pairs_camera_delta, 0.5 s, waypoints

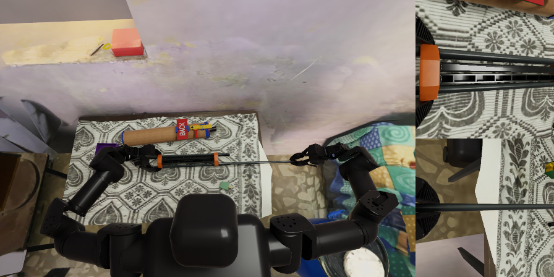R 435 115 1133, -62 29 73, -3 -94 35, 12. L -249 123 1156, 55 27 79, 5 93 -36, 68. Camera 1153, -1 -35 -94

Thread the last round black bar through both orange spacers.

R: position x=-21 y=-1 z=-1 grip=-12 | L: position x=+3 y=-1 z=-1 rotation rx=+0.2 ry=+0.2 rz=+0.2 grip=-17
